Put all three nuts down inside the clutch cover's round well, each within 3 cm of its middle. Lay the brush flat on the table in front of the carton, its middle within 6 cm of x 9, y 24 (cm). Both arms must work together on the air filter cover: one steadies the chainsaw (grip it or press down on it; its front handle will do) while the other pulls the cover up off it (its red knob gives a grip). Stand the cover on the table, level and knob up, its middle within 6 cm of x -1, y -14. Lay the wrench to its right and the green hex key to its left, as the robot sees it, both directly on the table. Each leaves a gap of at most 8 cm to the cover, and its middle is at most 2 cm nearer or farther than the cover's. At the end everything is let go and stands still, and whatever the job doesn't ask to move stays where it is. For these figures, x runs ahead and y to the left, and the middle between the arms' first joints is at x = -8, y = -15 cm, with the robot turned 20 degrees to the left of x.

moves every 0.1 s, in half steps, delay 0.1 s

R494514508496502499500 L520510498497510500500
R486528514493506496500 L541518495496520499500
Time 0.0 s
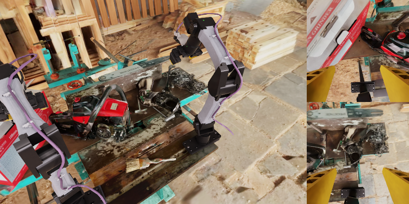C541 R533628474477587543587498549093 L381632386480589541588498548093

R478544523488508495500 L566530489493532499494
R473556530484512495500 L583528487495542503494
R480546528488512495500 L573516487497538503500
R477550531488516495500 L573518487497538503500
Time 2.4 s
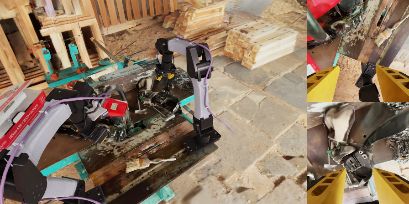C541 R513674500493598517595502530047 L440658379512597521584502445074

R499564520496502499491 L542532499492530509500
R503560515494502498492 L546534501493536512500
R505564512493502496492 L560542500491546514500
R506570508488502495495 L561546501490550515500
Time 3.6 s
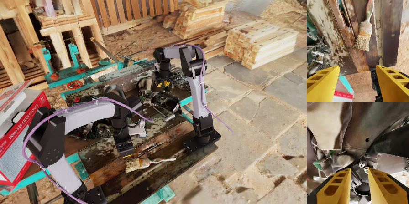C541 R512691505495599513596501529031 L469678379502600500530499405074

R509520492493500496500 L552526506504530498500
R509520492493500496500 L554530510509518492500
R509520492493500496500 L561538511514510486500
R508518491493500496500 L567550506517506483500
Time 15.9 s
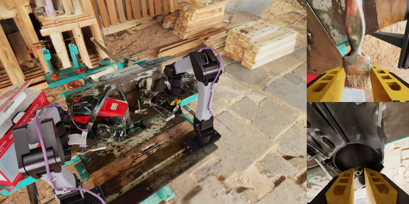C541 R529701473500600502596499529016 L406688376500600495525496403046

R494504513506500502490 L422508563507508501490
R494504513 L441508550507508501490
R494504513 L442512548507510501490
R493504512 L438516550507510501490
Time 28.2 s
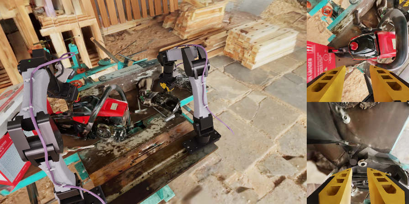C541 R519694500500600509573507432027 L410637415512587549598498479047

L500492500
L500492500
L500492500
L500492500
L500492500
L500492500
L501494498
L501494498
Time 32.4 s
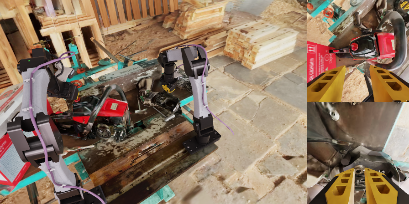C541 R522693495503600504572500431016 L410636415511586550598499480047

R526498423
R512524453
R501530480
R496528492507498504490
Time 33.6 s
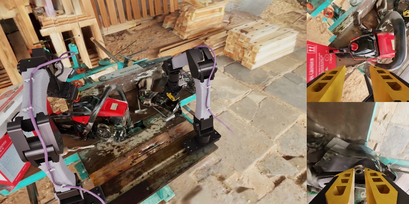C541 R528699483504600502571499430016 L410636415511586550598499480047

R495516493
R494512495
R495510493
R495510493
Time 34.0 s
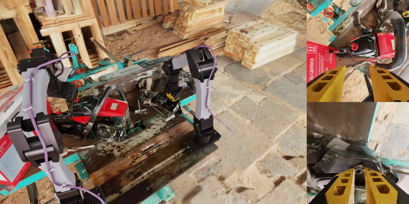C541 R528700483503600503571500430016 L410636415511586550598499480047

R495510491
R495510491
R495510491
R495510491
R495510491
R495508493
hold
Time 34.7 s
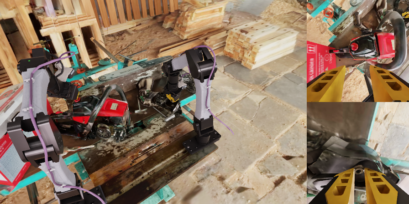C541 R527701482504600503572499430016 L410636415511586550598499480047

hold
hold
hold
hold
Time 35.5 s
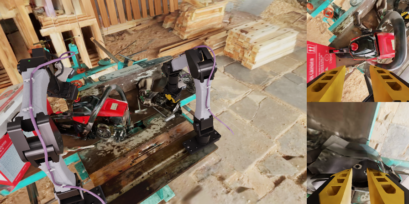C541 R527702482503600503572500430025 L410636415511586550598499480047

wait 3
R500474500
R501450498
R506416505500502503500
R509386515502506504500
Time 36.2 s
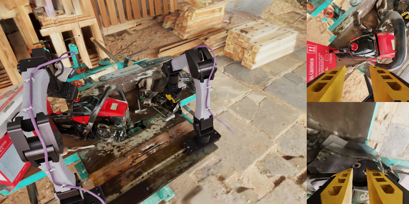C541 R527701481504600502572499430024 L410636415511586550598499480047

R517396530504518511500
R527426530500530516500
R540460530496540520500
R535476534494544526500
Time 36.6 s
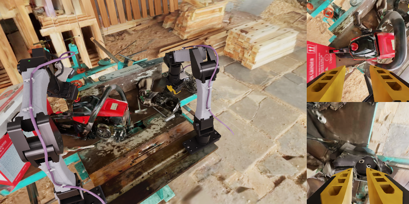C541 R530689488502600506566504425024 L410636415511586550598499480047

R523480545497544529500
R518484551497544532500
R517492552496544530500
R517494555497544532500
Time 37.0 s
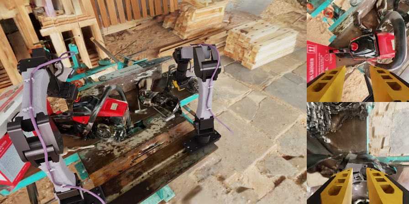C541 R536687494494600507546509412024 L410636415511586550598499480047

R517492561499544533500
R516490565501546534500
R513492570503546534500
R508494569506546533500
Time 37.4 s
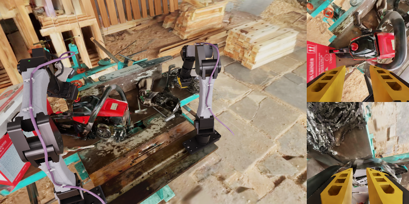C541 R542688501486599508524511403024 L410636415511586550598499480047

R497508580509536530500
R486518592511528524500
R483518587512518520500
R477524582514514517500
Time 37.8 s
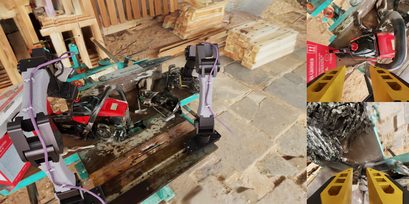C541 R543691510479597512505513401024 L410636415511586550598499480047

R472520575514510514500
R474516569514506514500
R471514564513504513500
R466512555510500513500
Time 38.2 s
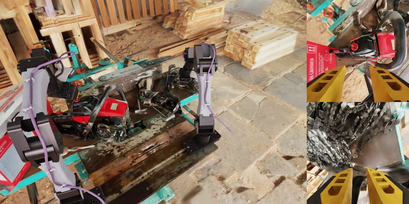C541 R542697518478596515499516401024 L410636415511586550598499480047

R465508549508500512500
R469506542508498512500
R474504535507498511500
R475502534507498511500
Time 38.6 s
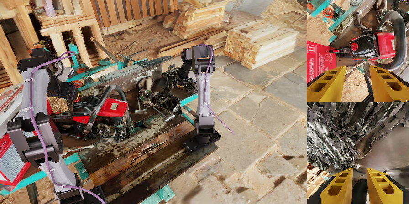C541 R540700522478596517499517401024 L410636415511586550598499480047

R475502537507498511500
R475504534507498511500
R473504532505498509500
R475504531505498509500
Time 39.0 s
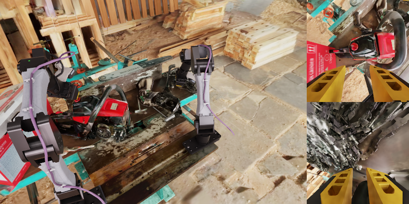C541 R538701524478596517499517402024 L410636415511586550598499480047

R479500529505498509500
R484496523505500509500
R485494521505500509500
R486494520505498509500
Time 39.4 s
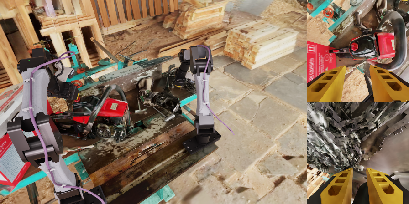C541 R537702525478596517498517402024 L410636415511586550598499480047

R486494520505498509500
R486494520505498509500
R486494520505498509500
R486494520505498509500
R486494520505498509500
R488494518505498509500
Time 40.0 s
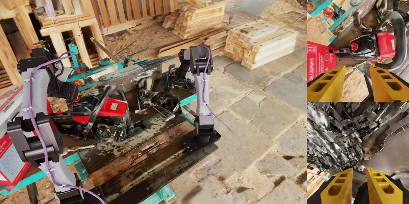C541 R537702526477596518498518402024 L410636415511586550598499480047

R491496511502498507500
R495498506
hold
hold
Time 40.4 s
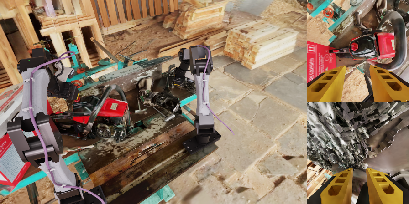C541 R535702528474595519498520402024 L410636415511586550598499480047

hold
hold
R497506497
R494510495
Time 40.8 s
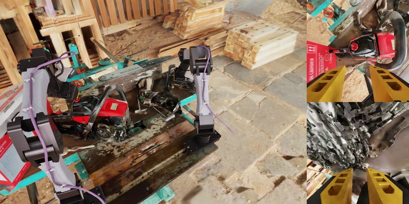C541 R535702528474595519498520402024 L410636415511586550598499480047

R492510494497498500500
R491514492
R488520490496496499500
R486518491
R488518490
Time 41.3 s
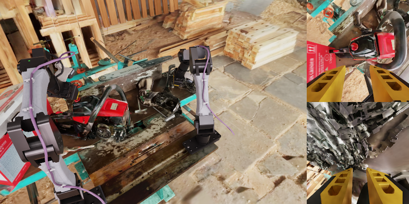C541 R534703527473595518499518402024 L410636415511586550598499480047

R488518490496496499500
R489516491
R490520490496498499500
R489518488496498499500
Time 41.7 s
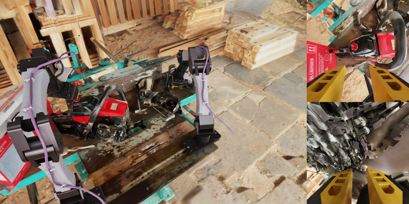C541 R533705527473595517500517401024 L410636415511586550598499480047

R490516490496498499500
R490518490
R492520488496498499500
R493520489496498499500
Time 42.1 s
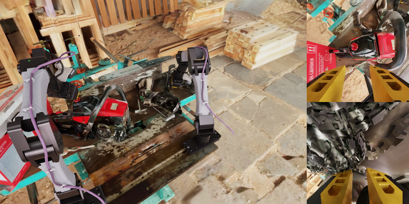C541 R532706526473595515501516401024 L410636415511586550598499480047

R496520489493498499500
R497522487493500499500
R497524487493500499500
R499526486494500498500
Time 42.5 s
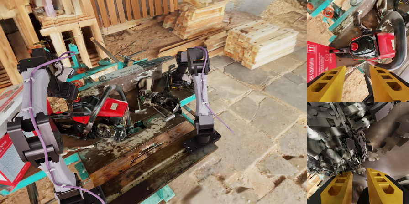C541 R531707526473595515501516401024 L410636415511586550598499480047

R500532484491500498500
R500500500500500500500
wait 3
R500502500500500500476
R500502500500500500476
R500502500500500500489
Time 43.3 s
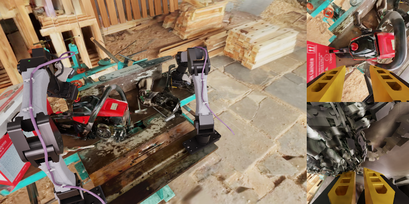C541 R531707526473595515501516401012 L410636415511586550598499480047

R501502498500500500489
R501502498500500500489
R514484483
R527464468
R545434439
R560404414
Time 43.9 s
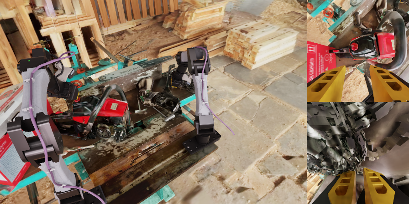C541 R532707525472595515501515401012 L410636415511586550598499480047

R543396406
R518402406
R493428398
R487458417496496499490
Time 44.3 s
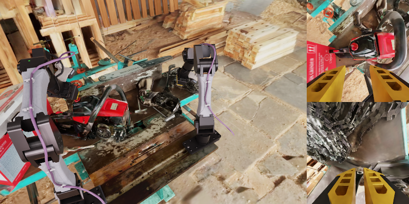C541 R538694515473594518499518402012 L410636415511586550598499480047

R477472414493494496490
R473474410492492494490
R468474397492492491490
R467472395494486485490
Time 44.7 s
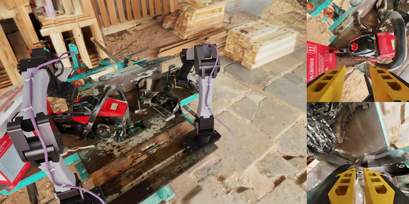C541 R535692506472595515503516401012 L410636415511586550598499480047

R470478398492482478490
R477488399490482474490
R483504398488480470490
R491514400487480469490
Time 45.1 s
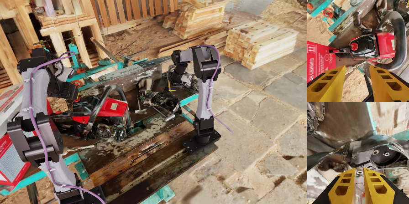C541 R524689492475597509517513402012 L410636415511586550598499480047

R503510417490486471490
R515520440495494478490
R525526456498500483490
R526530465500502487490
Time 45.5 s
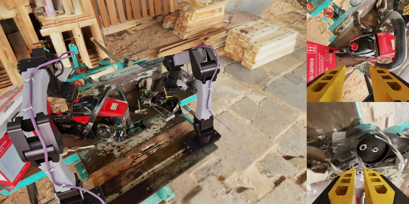C541 R520693481483599501527505404012 L410636415511586550598499480047

R519520480505502491490
R514514489506502492490
R514514493509502492490
R515516491506502492490
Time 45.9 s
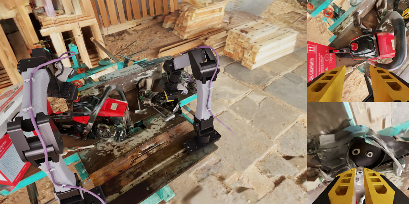C541 R520698479485599499526503404012 L410636415511586550598499480047

R516518490505502491490
R518518491505502491490
R519520490503500490490
R519522487502500491490
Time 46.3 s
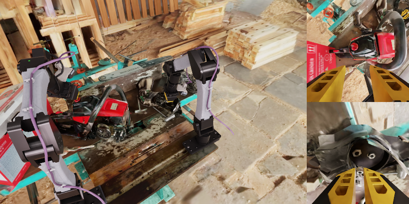C541 R520700479484599501526505404012 L410636415511586550598499480047

R519518487500500490490
R520518485500500490490
R521518484500500490490
R521518484500500490490
R521518484500500490490
R521518484500500490490
R521518484500500490490
R521518484500500490490
R521518484500500490490
R521518484500500490490
R521518484500500490490
R521518484500500490490
R521518484500500490490
R521518484500500490490
R521518484500500490490
R520518482500500490490
R521518484500500490490
R521518484500500490490
R518508484500500490490
R518498484500500490490
R520502482500500490490
R521506484500500490490
R521512484500500490490
R521518484500500490490
R521520484500500490490
R521520484500500490490
R521520481500500490490
R521520481500500490490
R521520481500500490490
R521520481499500489490
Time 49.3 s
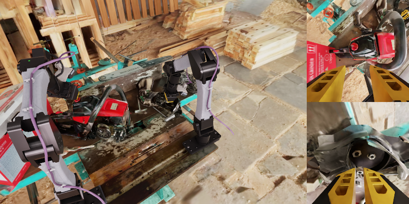C541 R520700479484599502526506404012 L410636415511586550598499480047

R521520481499500489490
R521520481499500489490
R521520481499500489490
R522504482499500489490
R521490484499500489490
R522480482500500490490
R523472485500500490490
R524470483500500490490
R524470483500500490490
R523476488502500491490
R520482491505500491490
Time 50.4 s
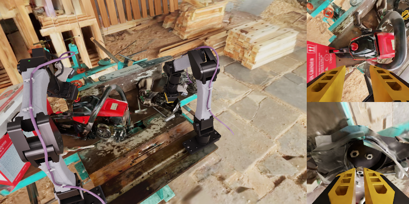C541 R521700478485599500526504404012 L410636415511586550598499480047

R519490492505500491490
R518496494505500491490
R518498494505500491490
R518502494506500492490
R516508493505500491490
R518510491504500493490
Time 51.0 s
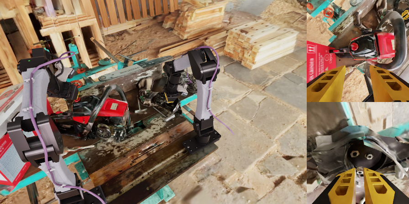C541 R521700478485599500526504404012 L410636415511586550598499480047

R519514490502500491490
R519518487502500491490
R519518487500500490490
R519514487500500490490
